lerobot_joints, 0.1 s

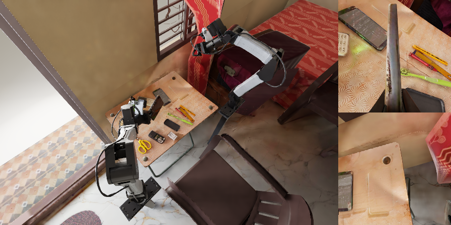R joints 6 71 80 -60 0 23, 316 -369 286, 62 7 -78, -21 -94 -25, 97. L joints -35 95 49 10 39 -2, 285 74 131, 16 -87 -47, -84 -37 40, 11. Camera -152 353 946, 38 -37 -85, -70 -71 0
{"right_j1.pos": 5.6, "right_j2.pos": 70.7, "right_j3.pos": 79.7, "right_j4.pos": -60.1, "right_j5.pos": -0.2, "right_j6.pos": 23.1, "right_grip.pos": 99, "left_j1.pos": -34.7, "left_j2.pos": 95.0, "left_j3.pos": 48.6, "left_j4.pos": 9.9, "left_j5.pos": 38.7, "left_j6.pos": -1.8, "left_grip.pos": 11}

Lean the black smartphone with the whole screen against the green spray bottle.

{"right_j1.pos": -0.7, "right_j2.pos": 72.5, "right_j3.pos": 84.4, "right_j4.pos": -71.3, "right_j5.pos": -3.9, "right_j6.pos": 8.7, "right_grip.pos": 100, "left_j1.pos": -27.1, "left_j2.pos": 94.9, "left_j3.pos": 51.1, "left_j4.pos": -3.6, "left_j5.pos": 49.5, "left_j6.pos": 16.0, "left_grip.pos": 0}
